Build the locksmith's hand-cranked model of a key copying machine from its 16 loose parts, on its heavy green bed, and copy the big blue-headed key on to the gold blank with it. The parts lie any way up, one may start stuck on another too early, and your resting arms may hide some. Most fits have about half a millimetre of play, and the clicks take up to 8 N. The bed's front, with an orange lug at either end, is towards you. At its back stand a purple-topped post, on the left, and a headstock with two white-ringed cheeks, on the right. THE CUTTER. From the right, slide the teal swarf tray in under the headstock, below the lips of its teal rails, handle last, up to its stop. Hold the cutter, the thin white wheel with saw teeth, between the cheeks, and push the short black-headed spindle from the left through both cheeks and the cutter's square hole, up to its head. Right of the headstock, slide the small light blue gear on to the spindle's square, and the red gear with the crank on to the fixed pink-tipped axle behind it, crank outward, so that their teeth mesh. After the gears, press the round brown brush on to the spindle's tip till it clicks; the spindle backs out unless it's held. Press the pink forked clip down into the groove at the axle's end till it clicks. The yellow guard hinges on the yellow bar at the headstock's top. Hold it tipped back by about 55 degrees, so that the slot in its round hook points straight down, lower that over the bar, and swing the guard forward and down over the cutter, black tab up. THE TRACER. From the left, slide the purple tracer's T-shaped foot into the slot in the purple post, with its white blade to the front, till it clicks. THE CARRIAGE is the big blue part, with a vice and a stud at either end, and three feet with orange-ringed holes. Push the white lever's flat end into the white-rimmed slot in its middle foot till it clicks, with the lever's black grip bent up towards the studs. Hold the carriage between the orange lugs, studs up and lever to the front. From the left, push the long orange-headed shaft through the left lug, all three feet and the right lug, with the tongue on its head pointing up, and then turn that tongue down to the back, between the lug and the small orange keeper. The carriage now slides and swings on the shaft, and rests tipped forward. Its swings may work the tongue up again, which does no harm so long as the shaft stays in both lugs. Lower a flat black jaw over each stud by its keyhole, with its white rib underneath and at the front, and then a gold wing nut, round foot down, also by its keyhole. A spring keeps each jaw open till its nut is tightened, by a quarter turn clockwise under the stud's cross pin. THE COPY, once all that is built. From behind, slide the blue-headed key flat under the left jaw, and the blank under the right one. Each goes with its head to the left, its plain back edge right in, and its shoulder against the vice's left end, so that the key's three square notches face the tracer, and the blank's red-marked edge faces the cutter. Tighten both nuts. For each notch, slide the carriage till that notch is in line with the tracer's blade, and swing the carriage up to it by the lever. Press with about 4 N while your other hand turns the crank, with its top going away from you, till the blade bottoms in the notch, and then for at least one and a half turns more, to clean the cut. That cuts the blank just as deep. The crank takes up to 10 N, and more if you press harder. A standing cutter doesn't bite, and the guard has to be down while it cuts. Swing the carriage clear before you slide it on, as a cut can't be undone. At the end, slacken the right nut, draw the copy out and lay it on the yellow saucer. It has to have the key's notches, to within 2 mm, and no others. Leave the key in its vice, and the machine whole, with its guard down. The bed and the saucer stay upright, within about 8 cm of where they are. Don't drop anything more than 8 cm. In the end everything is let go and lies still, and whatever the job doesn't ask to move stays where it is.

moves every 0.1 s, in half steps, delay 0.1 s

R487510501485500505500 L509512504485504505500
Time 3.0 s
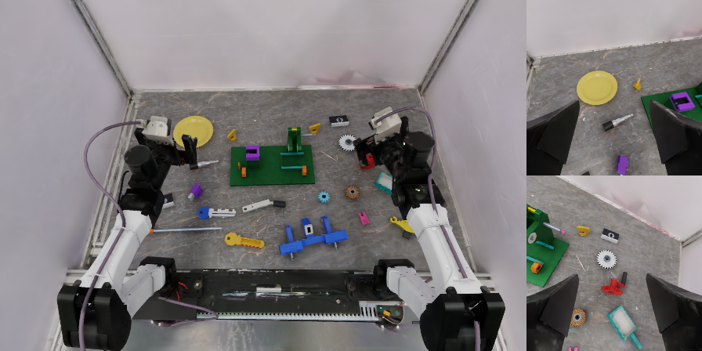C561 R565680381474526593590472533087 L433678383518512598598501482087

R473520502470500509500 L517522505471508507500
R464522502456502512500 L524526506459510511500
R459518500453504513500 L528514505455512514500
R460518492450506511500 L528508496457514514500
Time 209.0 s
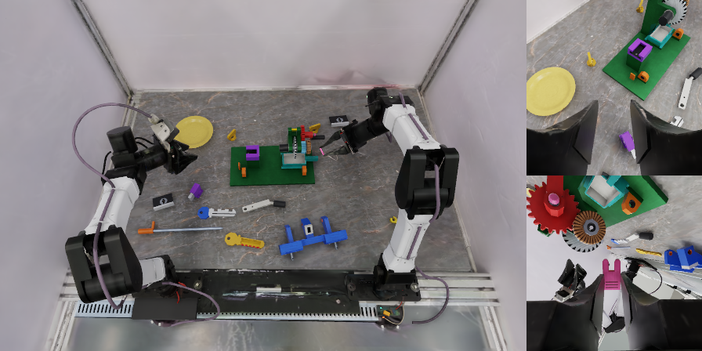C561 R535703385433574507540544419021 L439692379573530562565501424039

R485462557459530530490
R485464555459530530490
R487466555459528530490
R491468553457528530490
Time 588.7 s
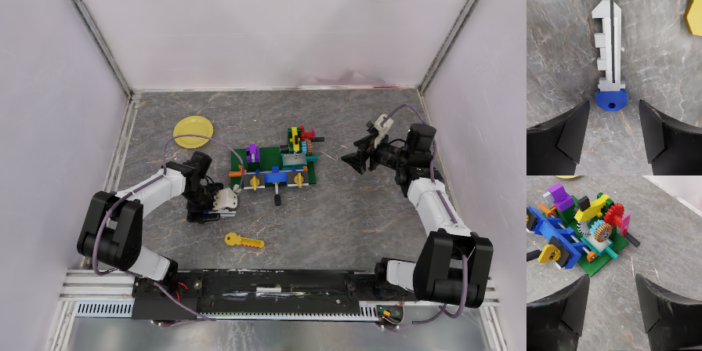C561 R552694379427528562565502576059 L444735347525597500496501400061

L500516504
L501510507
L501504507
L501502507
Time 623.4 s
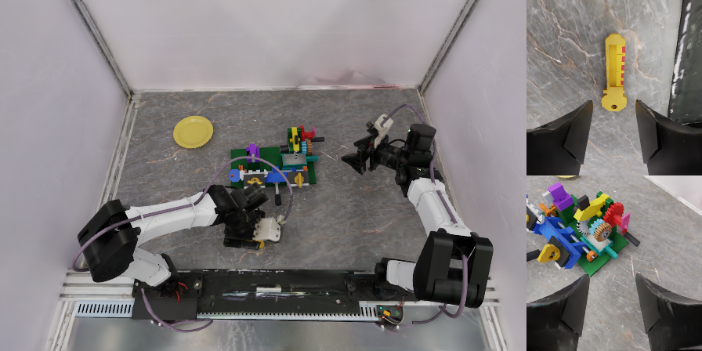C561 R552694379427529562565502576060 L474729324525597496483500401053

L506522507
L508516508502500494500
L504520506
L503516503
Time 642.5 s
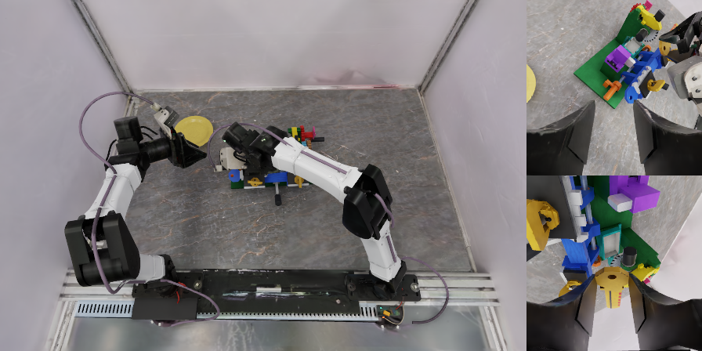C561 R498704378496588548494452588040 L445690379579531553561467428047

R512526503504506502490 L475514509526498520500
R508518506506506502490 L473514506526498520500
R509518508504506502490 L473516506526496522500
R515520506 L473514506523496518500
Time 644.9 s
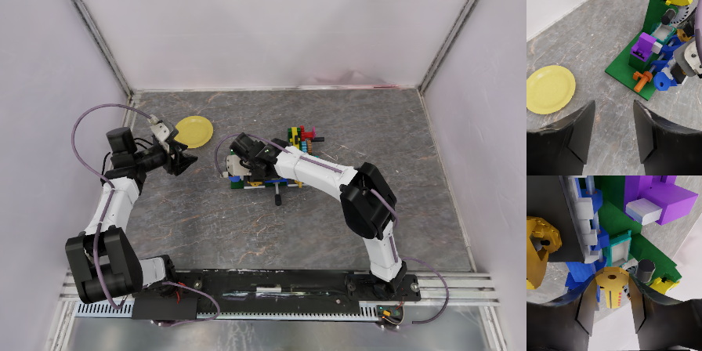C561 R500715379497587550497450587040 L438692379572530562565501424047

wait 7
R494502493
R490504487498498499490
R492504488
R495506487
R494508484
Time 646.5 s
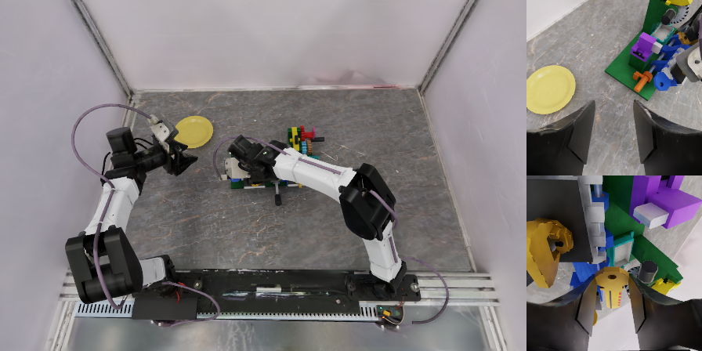C561 R499715378497587549495451587040 L438692379572530562565501424047

R501510487
R501510487
R500508489
R498504490
R497500492
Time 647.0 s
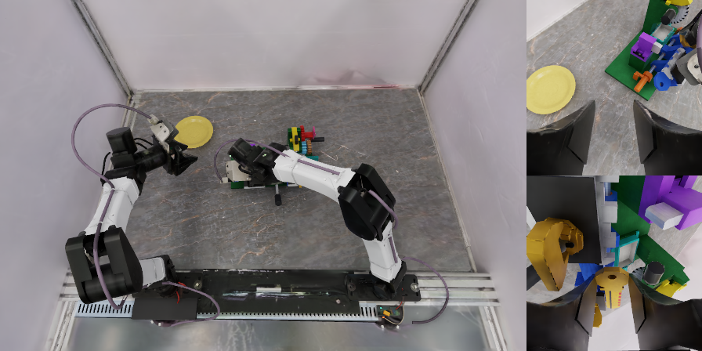C561 R500717376498588548494452588040 L438692379572530562565501424047

R495500491
R494498493
R495496496502502505490
R494496498504502506490
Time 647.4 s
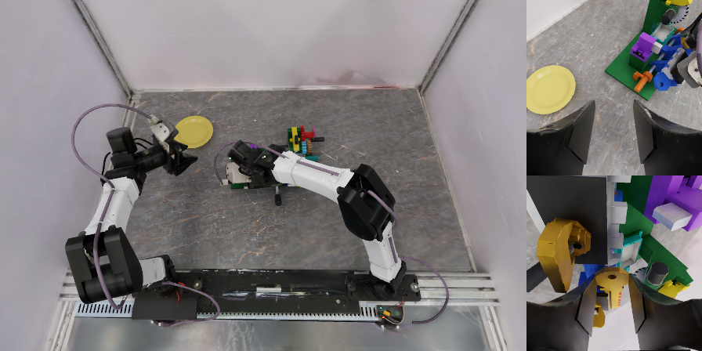C561 R500718375499588548494452588040 L438692379572530562565501424047

R494494498504502506490
R494494498504502506490
R494494498501502507490
R494494498499502506490
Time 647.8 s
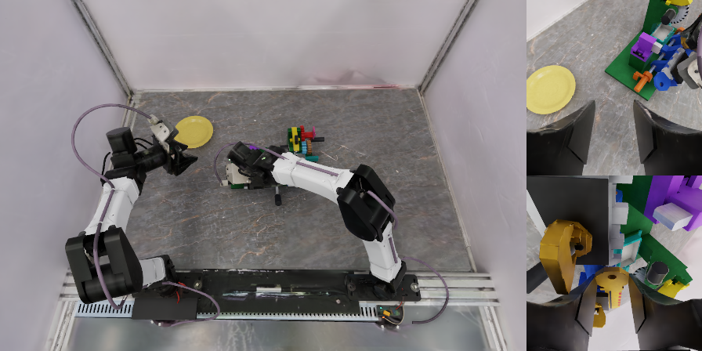C561 R500718375499587549494451587040 L438692379572530562565501424047

R494496498499500506490
R494494498
R494494498
R496494500
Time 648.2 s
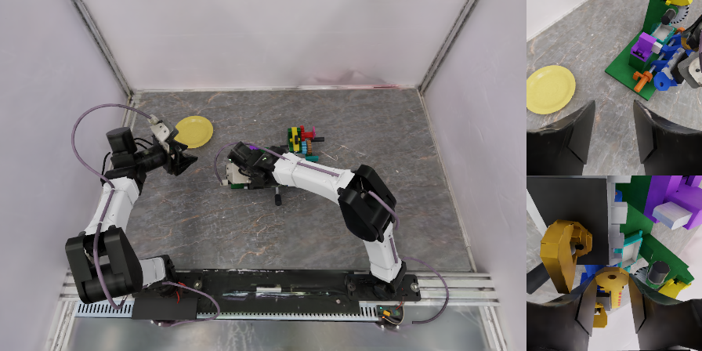C561 R500718375498587549496451587040 L438692379572530562565501424047

R497494501
R499494502
R499494502
R501494503
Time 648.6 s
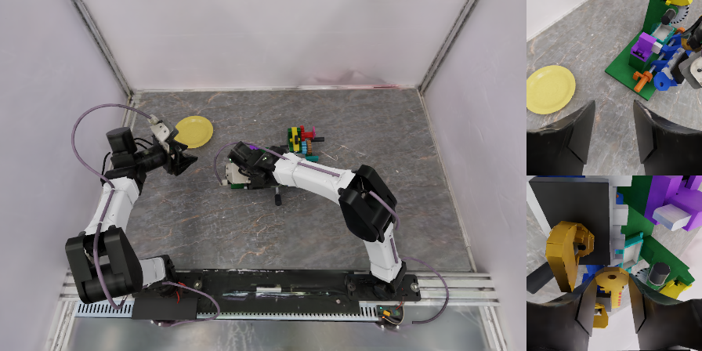C561 R499718374497588548496452587040 L438692379572530562565501424047

R501496503
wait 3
R501502503
R501504503502500501490
R503506497
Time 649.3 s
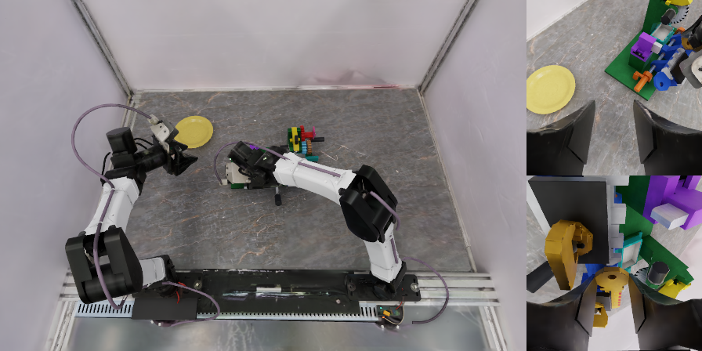C561 R499718375496587549496451587040 L438692379572530562565500424047

R503510493
R509508493
R514506497
R515506500
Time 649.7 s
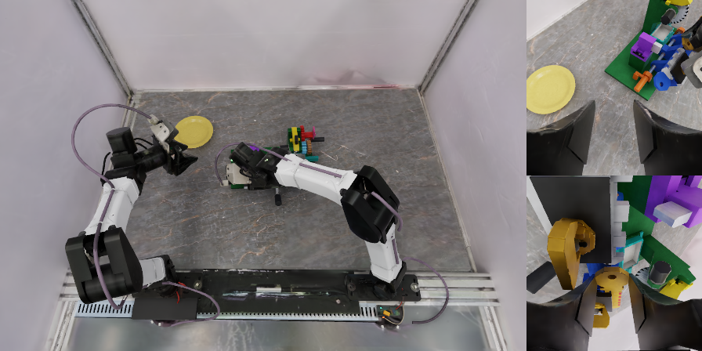C561 R500718374496587549496451587040 L438692379572530562565500424047

R511504500
R506504501
R504506500
R504506500
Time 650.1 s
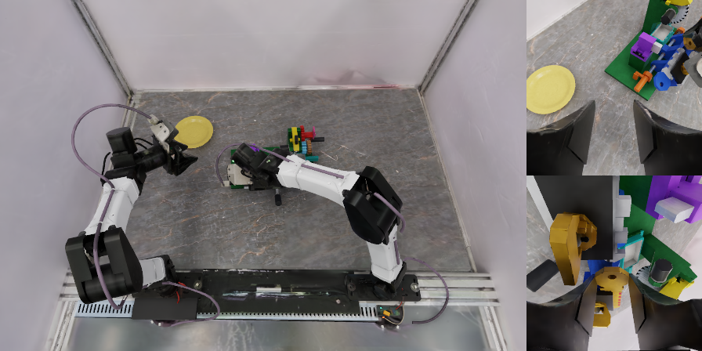C561 R500718374495587550497450587040 L438692379572530562565500424047

R504506500
R506506501
R506506501
R504506500
R504504500
R504504500
R504504500
R504504500
R504504500
R504504500
R503504499
R502504501
R502504501
R502502501
R502502501
hold
R502502501500502500517
R500500500500500500517
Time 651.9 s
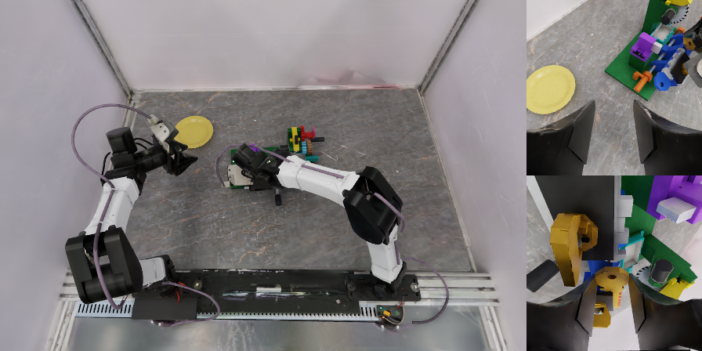C561 R501718374495587550496450587040 L438692379572530562565500424047

R500500500500500500517
hold
hold
hold
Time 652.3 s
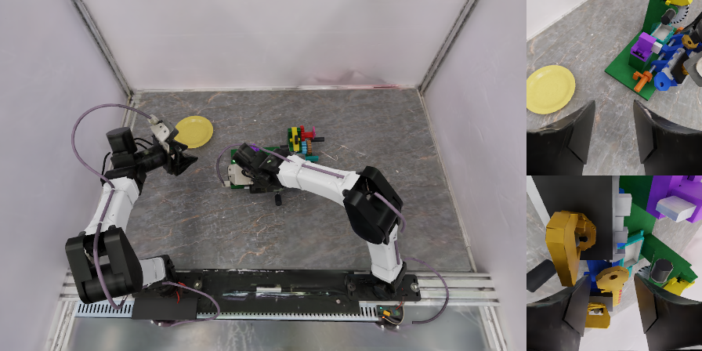C561 R501718374495587550496450587056 L438692379572530562565500424047

R500482485 L517506507483494499481
R502462470498498499500 L534510517468490499481
R512440472494504508500 L547514527454482500486
R518416477492510518500 L555518530449478502500
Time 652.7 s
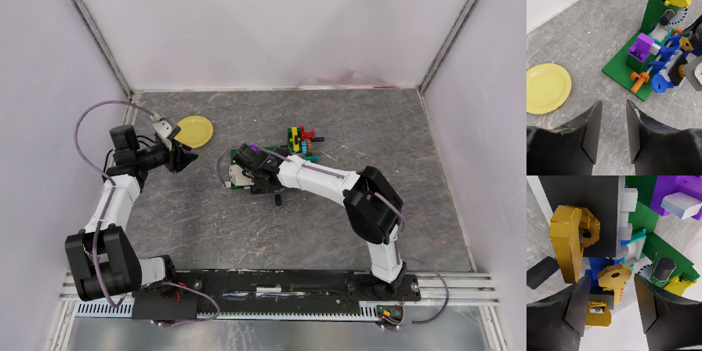C561 R502718373497588548495452587056 L442692380572534560565495424029

R520408498490518535500 L552526526446472505500
R522414514487522547500 L549528523445468507500
R532430527484524552500 L554528521446464510500
R535442526484524554500 L556528517447462512500
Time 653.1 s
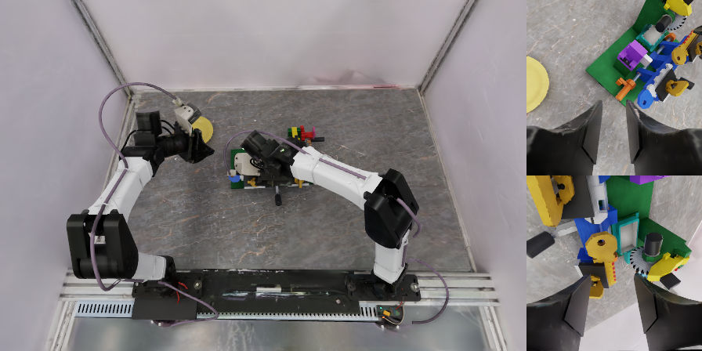C561 R507707373490588546507455589056 L453694384569548554569479431029

R526440522485520557500 L560528512450458516500
R521436518487518557500 L561526509453456519500
R522428516489516561500 L564526503458454523500
R522424516491516561500 L567524500460452527500
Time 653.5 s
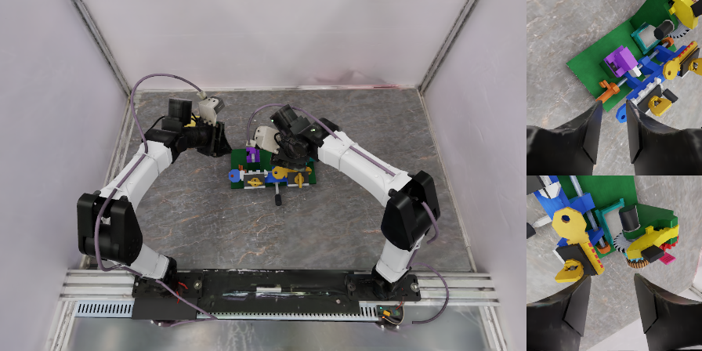C561 R516700379478588543529464589056 L466697385559565549578469446029

R505438509495510548500 L539520501473458523500
R503440508498508547500 L536518496478458526500
R502442510499506548500 L538516492482456527500
R501446509500504546500 L536510496487460525500
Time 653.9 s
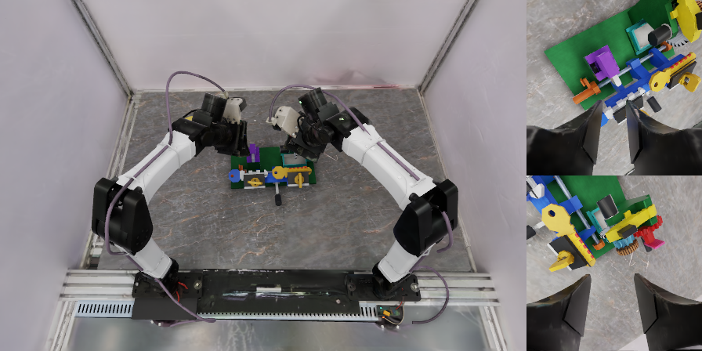C561 R522693381465583543543473587056 L477699384545577545588470462029

R513448516504508547500 L552506490492462525500
R506454516508504549500 L549508482495460526500
R502464516506502546500 L546504485499458528500
R507472520511502546500 L554500480504460526500
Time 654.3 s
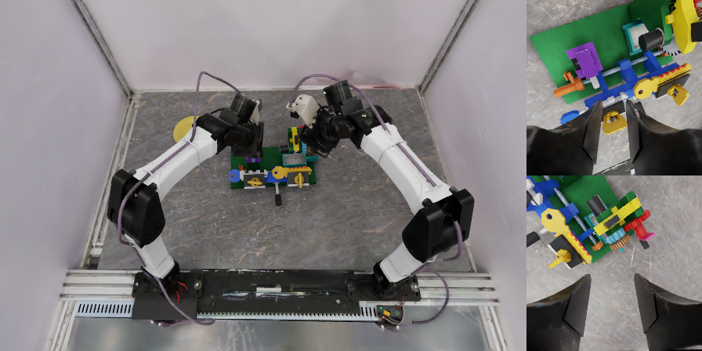C561 R529689383455577545552482583056 L488700381532583545594477475029

R506474522513502547500 L551500476508460527500
R509480519515502547500 L551498476512460527500
R516478520518502549500 L551492472520462526500
R516478518521500548500 L548490468524464525500
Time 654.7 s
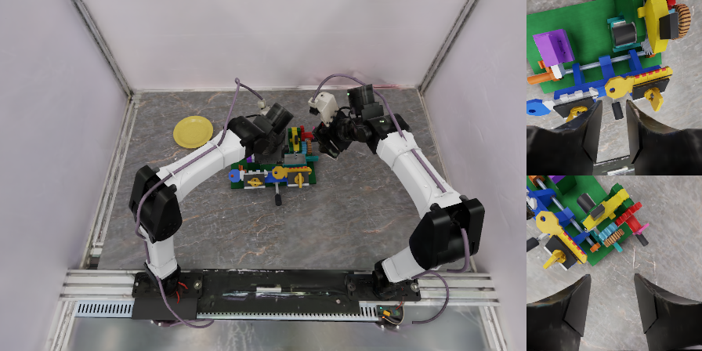C561 R535691384447569549560490579056 L501700375519585548598486485029

R518478514524498547500 L545488467527464522500
R501470513521494537500 L522486483524470519500
R508472506525494539500 L520486484528470516500
R513474501526494537500 L513484486529472514500
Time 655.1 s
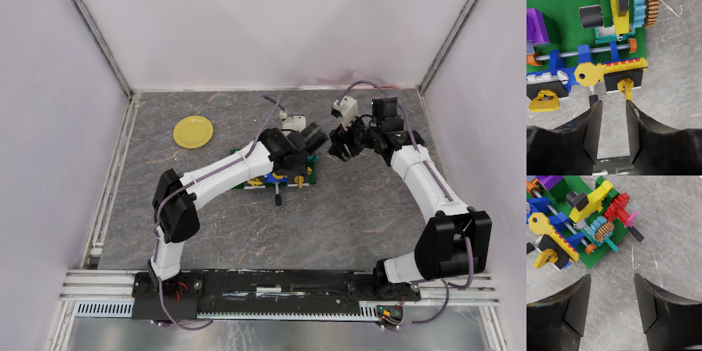C561 R542693385440558555565497576056 L513699367509583556600494493029

R523484492525496539500 L518480484531474513500
R512474498522494529500 L511482489528480512500
R500468500523490527500 L504490495526484511500
R497468497525488524500 L495496507524484510500
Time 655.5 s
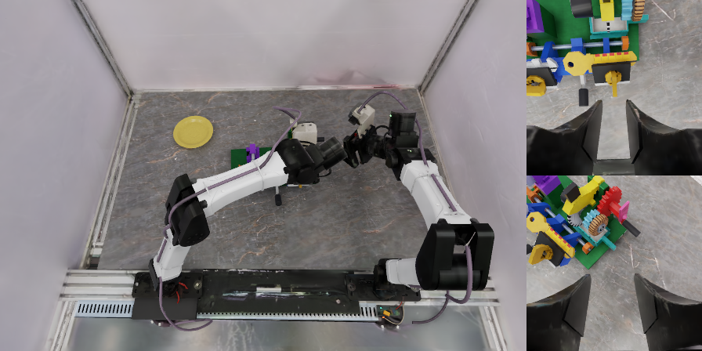C561 R549696383436548560568501573056 L518698362503578562600497499029

R502476490521490522500 L496498509522486509500
R502476490519490521500 L498500510522486509500
R493470497517490516500 L499496508518490508500
R490472498517490516500 L495496513517492507500
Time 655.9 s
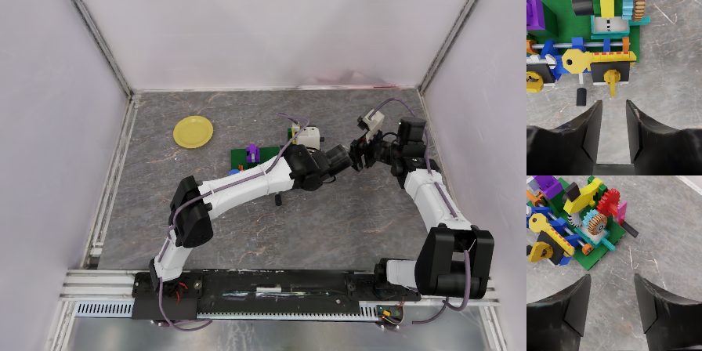C561 R551697381433540562569502573056 L519699361500575566600498503029

R492474494516490513500 L488498519515492506500
R495480491514492513500 L485502524515492506500
R498480490514492513500 L485508526515492506500
R497480492514492513500 L485512526515492506500
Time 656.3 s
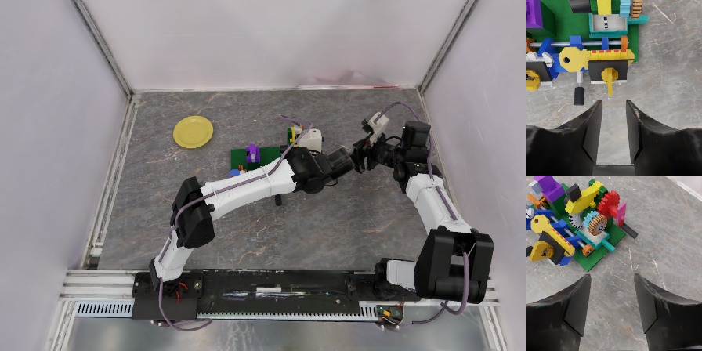C561 R552697380431536563568502573056 L520699361500575566600498503029

R493478495512490512500 L484512522514492508500
R490476498511490509500 L482508521514494508500
R486474498509490508500 L482502521514494508500
R486478498508490506500 L483504519514494508500
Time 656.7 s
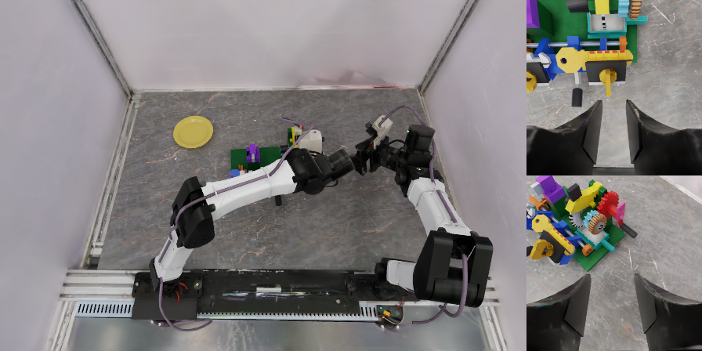C561 R554697379431533564568502573056 L520701361500575567600498503029

R487478499508492506500 L481500518513494510500
R487478499508492506500 L481500518511494509500
R489480500508492506500 L482500516511494509500
R491486501505494504500 L486500513508494506500
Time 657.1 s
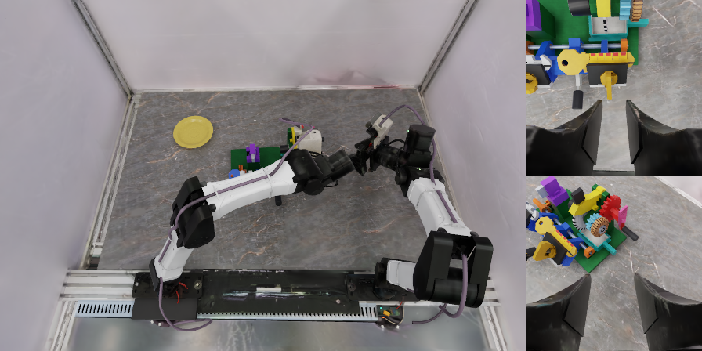C561 R553696379429531563567502574056 L520701362499573568600499504029

R496494500 L489500511507496505500
L495500507
L498500504
hold
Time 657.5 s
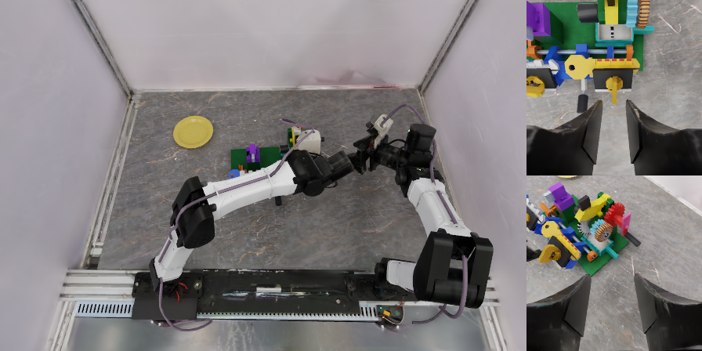C561 R552694379427528562565502576056 L518701363495570571600501505029

hold
hold
L503518503502500501500
L505532504506500502500
L506542507507502503500
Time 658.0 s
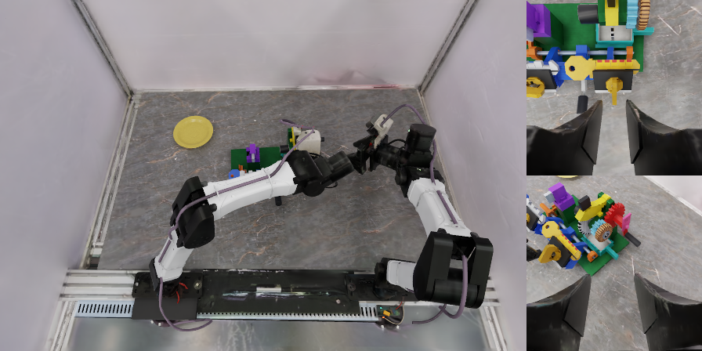C561 R552694379427528562565502576056 L518702363495570571600502506029

L505536509506502501500
L508526512
L508518512
L506510511503502499500
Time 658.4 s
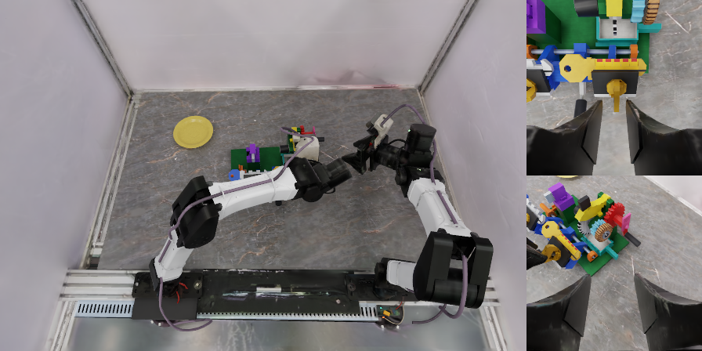C561 R552694379427528562565502576056 L518708364494569572600502506029

L504510510
L502512510
L501516507
L499518506
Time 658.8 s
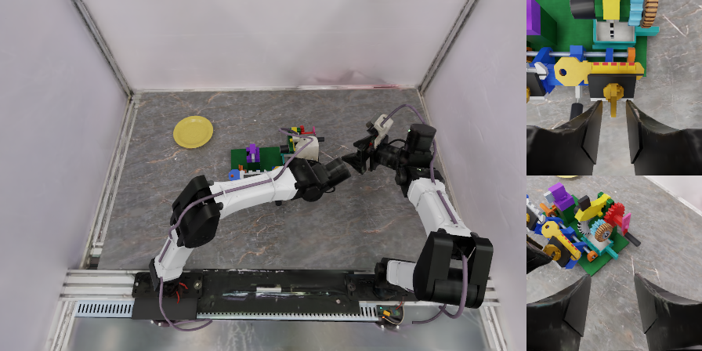C561 R552694379427528562565502576056 L518709365495568573600501507029

L500512504
L501506503
hold
hold
